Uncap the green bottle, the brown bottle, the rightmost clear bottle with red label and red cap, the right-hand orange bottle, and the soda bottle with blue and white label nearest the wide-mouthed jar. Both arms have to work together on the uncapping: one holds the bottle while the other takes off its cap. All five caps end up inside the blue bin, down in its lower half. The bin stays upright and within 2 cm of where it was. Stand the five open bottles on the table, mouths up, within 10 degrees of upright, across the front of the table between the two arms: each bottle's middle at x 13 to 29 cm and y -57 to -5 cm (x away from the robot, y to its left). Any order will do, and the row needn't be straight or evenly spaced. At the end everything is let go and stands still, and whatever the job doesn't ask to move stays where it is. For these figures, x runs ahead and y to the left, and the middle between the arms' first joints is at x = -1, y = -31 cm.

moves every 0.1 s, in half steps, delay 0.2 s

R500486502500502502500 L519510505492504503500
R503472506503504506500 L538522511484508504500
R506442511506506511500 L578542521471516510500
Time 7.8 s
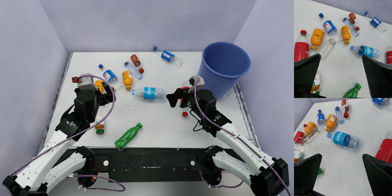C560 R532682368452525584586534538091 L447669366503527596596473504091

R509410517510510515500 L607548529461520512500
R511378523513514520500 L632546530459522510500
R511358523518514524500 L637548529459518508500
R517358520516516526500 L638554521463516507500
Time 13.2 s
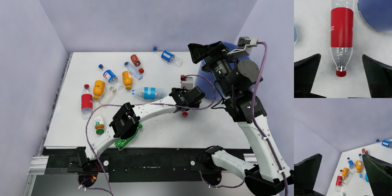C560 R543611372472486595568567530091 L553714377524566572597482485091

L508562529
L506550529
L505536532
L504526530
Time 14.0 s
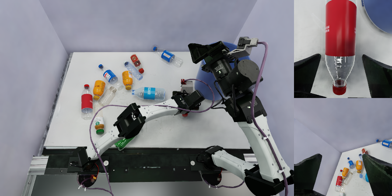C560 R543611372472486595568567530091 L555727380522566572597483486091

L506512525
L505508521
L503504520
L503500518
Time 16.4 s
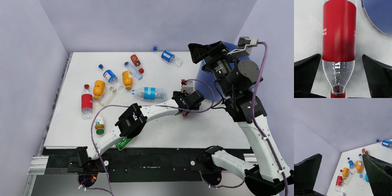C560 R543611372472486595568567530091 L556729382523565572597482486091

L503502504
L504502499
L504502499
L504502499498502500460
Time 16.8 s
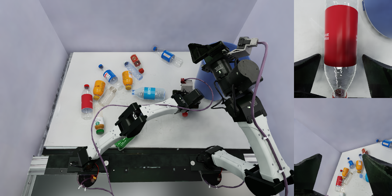C560 R543611372472486595568567530091 L556729384522565572597482486091

L504502499498502500460
L504502499498502500460
L500504498498502500460
L500504498498502502460
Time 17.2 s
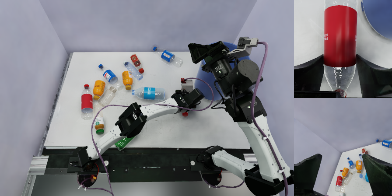C560 R543611372472486595568567530091 L557728384523565573597482486062

L500504498498502502460
L500504498
L499504496
L497504496
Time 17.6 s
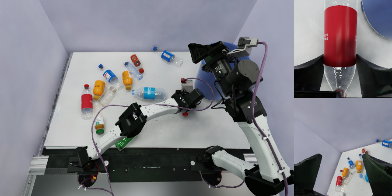C560 R543611372472486595568567530091 L557729384523565572597482486062

L497504496
R500500498499500504500 L497482496
R499502492499498508500 L497460496
R495502482497494523500 L489416506497498494490
R494502473497492535500 L478384515496492488490
R491508463492488554500 L451366537497482478490
R486518462485484567500 L432338560497472464490
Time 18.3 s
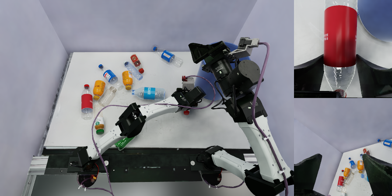C560 R543609370472483595563571531091 L557722385524565572597480485062

R482528474471482581500 L418316576501466447490
R482534486460482591500 L413306583503462437490
R475552508449484584500 L416312577507462424490
R469574523442486575500 L432318572512462413490
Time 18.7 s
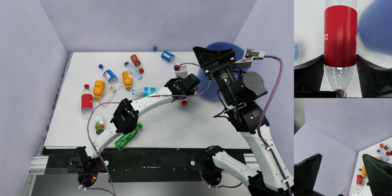C560 R542609363471480594533590530091 L546704396522562575594466500062

R458600542440488559500 L440326559513464397490
R450624558440490545500 L447316556515464383490
R440644575440492531500 L442306547515466368490
R437654584442494520500 L437290541516468360490
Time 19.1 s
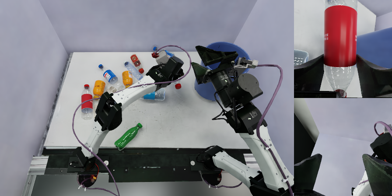C560 R539613365469488594500599512091 L533685408526550583574435517062

R446640572452496515500 L435302526517476366490
R456626557460498514500 L437314513517484376490
R470588531474500514500 L454348501516494401490
R479560519482500515500 L467378493515498421490
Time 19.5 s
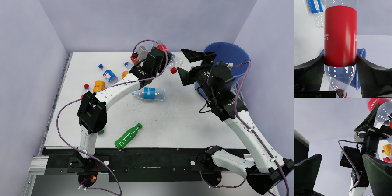C560 R530634378469512594493599485091 L522665415531529590525406522062

R483542510490498512500 L484410488512502446490
R489534506491500507500 L494436485509504464490
R490532503492498503500 L495448482507506477490
R492530501494498501500 L493454483508506483490
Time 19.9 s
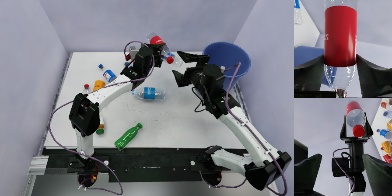C560 R529638380468515594487597480091 L518655417534517592498402519062

R492530501494498501500 L493458483506504487490
R492530501494498501500 L492460485506504489490
R492532501494498501500 L490460485506504489490
R492532501494498499500 L492460485506504489490
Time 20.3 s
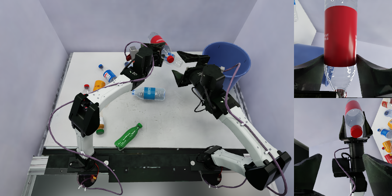C560 R529638380468514594486597481091 L519655417535516592495402519062

R492534501494498499500 L492460485506504489490
R492534501492498499500 L490460485506502489490
R492534501492498499500 L492460485506502489490
R492534501492498499500 L490460485506502489490
R492534501494498499500 L490460485506502489490
R492534501494498499500 L492460485507502491490
R492532501494498499500 L492460485507502491490
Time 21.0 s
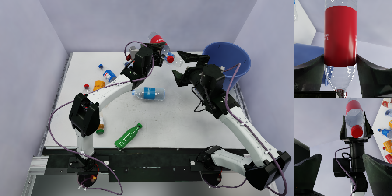C560 R529638381468514594486597480091 L519655417536516592495402519062

R492524501 L492460485507502491490
R494522501 L491460483506504489490
R494522501 L491460483506504489490
R494522501 L492462485507502491490
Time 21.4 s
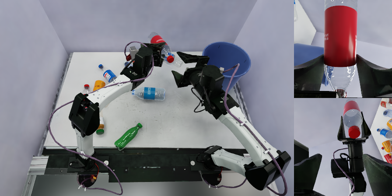C560 R528639381468515594486597480091 L519654417536516592495402519062

R494522501 L492468487507502491490
R494522501 L492474489505502493490
R494520501 L494476489505502493490
R494512499 L494474489505502493490
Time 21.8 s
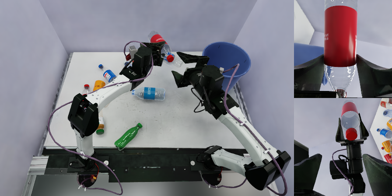C560 R528640381468516593486597479091 L518653416536515592494402518062

R496504499 L492476489505502493490
L492474489505502493490
L494476489505502493490
L494474489505502493490
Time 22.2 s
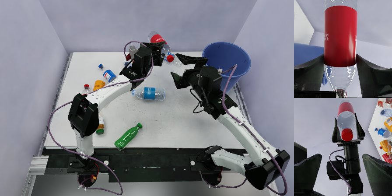C560 R528642381468517593487597478091 L518653416536515592494402518062

L492474489505502493490
R493512519500498500471 L495484493503502495490
R487524536498498500471 L497490496502500498490
R483534547498496498479 L500496498
R484534543 L500498500500500500490
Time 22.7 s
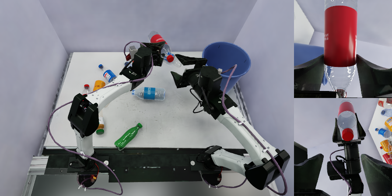C560 R526643382467517593486597478064 L518653416536515592494402518062

R491516538
R494498531
R496488529506500501500
R498486527506500501500
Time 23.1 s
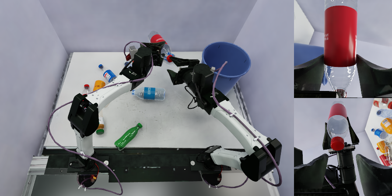C560 R523649388465520592488596474063 L518653416536515592494402518062

R499482524506500501500
R501474522508500503500
R501474522508500501500
R501474522506502501500
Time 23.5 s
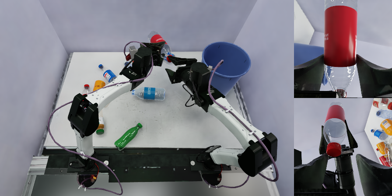C560 R522651391465521591488596474063 L518653416536515592494402518062

R503472518506502501500
R504470512506502501500 L500494500
R505468509506502501500 L500494500
R505468507506502501500 L500494500
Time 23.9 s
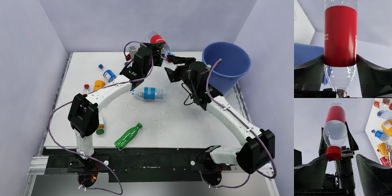C560 R521652393465520591488596474063 L518653416536515592494402519062

R505468507506502501500 L500494500
R507468507506502501500 L500494500
R505468507 L500494500
R505468507506502501500 L500494500
R507468507506502501500 L500494500
R505468507506502501500 L500494500
R505468507506502501500 L500494500
R505468507506502501500 L500494500
R505468507 L500494500
R505468507 L500494500
R507472505 L500494500
R507480503 L500494500
R504492501
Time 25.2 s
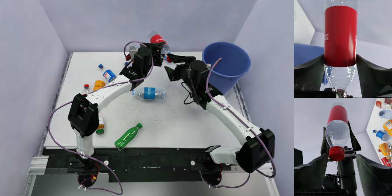C560 R521649394465518592487596476063 L518653416536515592494402518062

R504496499
hold
hold
hold
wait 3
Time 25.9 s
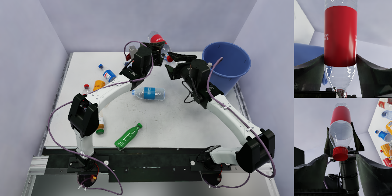C560 R522648394465517592486596477063 L518653416536515592494402518062

hold
hold
hold
hold
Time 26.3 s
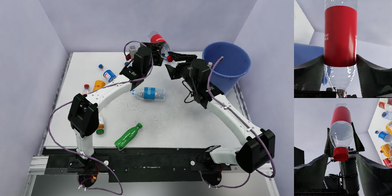C560 R522648394465518592487596477063 L518653416536515592494402518062

hold
hold
hold
R504496499500500500460
R508494499500502500460
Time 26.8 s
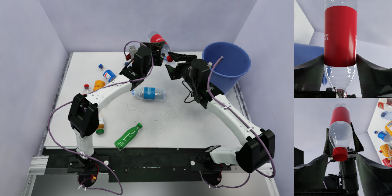C560 R522649394465518592487596476063 L518653416536515592494402518062

R508496499500502500460
R506500497500500500471
R504500497500500500472
R504500497500500500472
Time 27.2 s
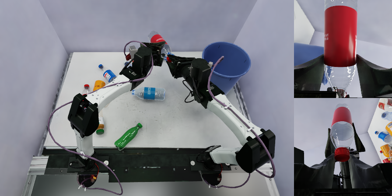C560 R522648394466518592487596477029 L518653416536515592494402518062

R504500497510496470490
R504502497522490440490
R503502495536482400490
R503510495546478370490 L498510500
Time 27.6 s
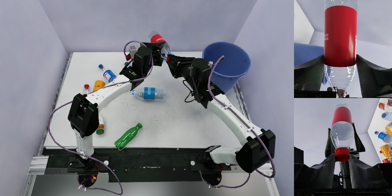C560 R523647394466517592493598479029 L519651416537513592492402517062

R502516498554474353490 L496516501497498507490
R502518500556472344490 L494520503495496507490
R506516501558474342490 L492520503495496507490
R506514499560474342490 L492520503495496507490
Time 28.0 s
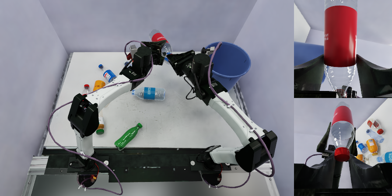C560 R523646394465517592551586504029 L519650416538512592490402516062

R507512495559476346490 L492520503495496509490
R507512493555476351490 L492520503495496507490
R507510491549478364490 L494518503497498507490
R508508489545480376490 L496516501497498507490
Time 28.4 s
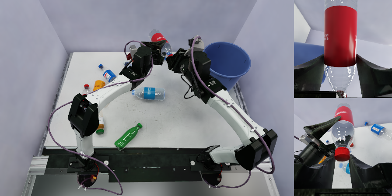C560 R524647393465516592591528530029 L519650416537512592491402517062

R511506478534484402490 L498516500497498507490
R514504468527488423490 L498516500497498507490
R517502453515492451490 L498516500497500507490
R524502444508498471490 L498516500497500507490
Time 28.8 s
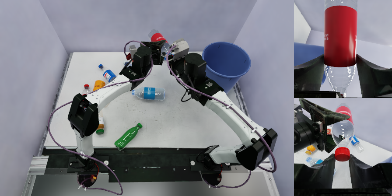C560 R525646391464517592588474539029 L519651416537512592491402517062

R522514458502502484490 L498516498497500507490
R513530476496502488490 L498516500497500507490
R503544493493502491490 L498516500497500507490
R496552501491502491490 L498516498497500507490
